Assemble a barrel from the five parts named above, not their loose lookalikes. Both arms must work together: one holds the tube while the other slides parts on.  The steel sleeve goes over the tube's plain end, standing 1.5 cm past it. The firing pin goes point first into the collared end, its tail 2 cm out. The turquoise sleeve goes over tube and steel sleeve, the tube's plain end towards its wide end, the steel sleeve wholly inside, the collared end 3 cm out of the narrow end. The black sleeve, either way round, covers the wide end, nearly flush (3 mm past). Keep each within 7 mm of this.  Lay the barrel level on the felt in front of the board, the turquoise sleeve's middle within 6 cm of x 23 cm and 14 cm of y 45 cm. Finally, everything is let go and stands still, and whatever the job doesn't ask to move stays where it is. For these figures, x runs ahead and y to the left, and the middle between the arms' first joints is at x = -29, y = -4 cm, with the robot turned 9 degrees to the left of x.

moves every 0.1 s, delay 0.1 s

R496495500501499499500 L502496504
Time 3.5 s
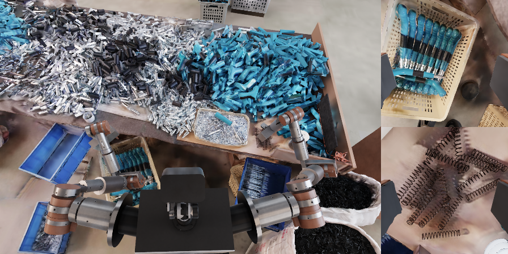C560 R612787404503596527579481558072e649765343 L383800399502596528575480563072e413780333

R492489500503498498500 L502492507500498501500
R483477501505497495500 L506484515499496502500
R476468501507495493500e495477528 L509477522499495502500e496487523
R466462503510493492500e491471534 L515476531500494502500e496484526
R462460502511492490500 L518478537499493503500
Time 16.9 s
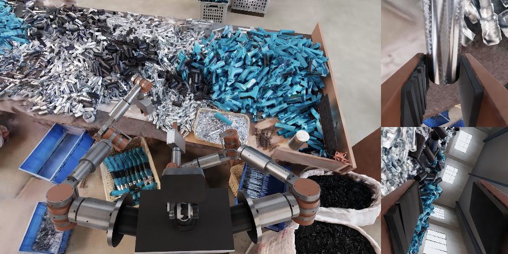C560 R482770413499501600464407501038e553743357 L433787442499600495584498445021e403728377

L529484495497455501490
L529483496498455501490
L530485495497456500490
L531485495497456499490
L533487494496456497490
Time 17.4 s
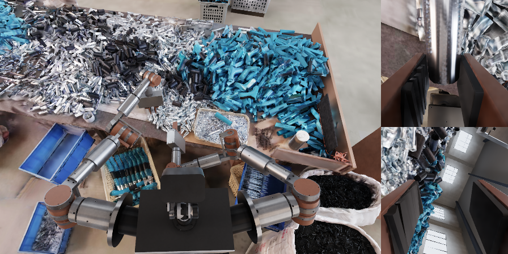C560 R482770413499501600464407501038e553743357 L448779440504599491595499530021e415719376

L536488493496456495490
L536488494496456494490
L537489494496456494490
L536491493495457494490
L537491493496456493490e508524492
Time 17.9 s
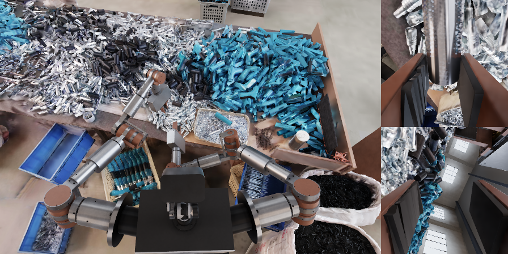C560 R482770413499501600464407501038e553743357 L468772437522598495539496592021e423721372

L536492492497458494490e508528490
L534494490497461495490
L533497485498468494490
L531501481500475494490
L522503484500483497490e508523486
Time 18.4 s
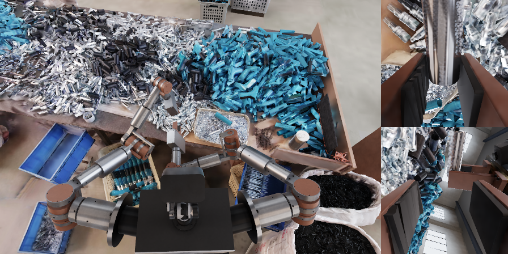C560 R482770413499501600464407501038e553743357 L484768433531595509475499597021e429733366

L515503488500490498490e501514494
L505502496500496499490
L501502498
hold
hold
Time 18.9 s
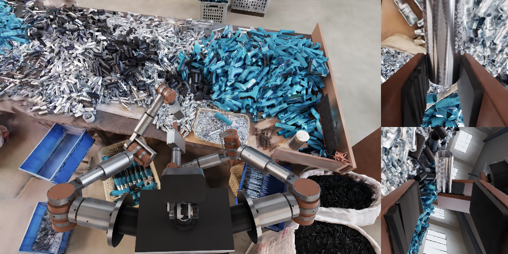C560 R482770413499501600464407501038e553743357 L489769429532594512463500593021e432739362

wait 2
R499501505
R498501511
R499502519500500500494
R499502525500500500494e506507500
R501501525e507509499
R503501521
